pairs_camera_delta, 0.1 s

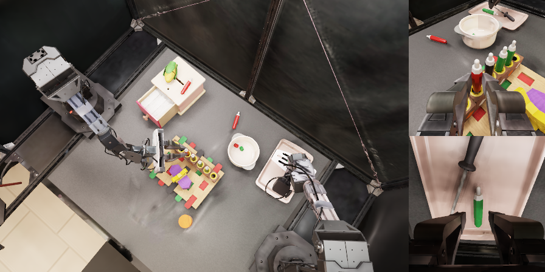R 318 100 1080, 14 7 99, -86 -49 15, 28. L -72 56 1034, 87 6 50, 9 95 -29, 13. Camera 1107, -1 -29 -96

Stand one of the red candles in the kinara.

R: position x=-3 y=+2 z=+7 rotation rx=-0.1 ry=-0.1 rz=-0.4 grip=+2 | L: position x=+0 y=-1 z=+2 rotation rx=+0.0 ry=+0.0 rz=-0.2 grip=-13
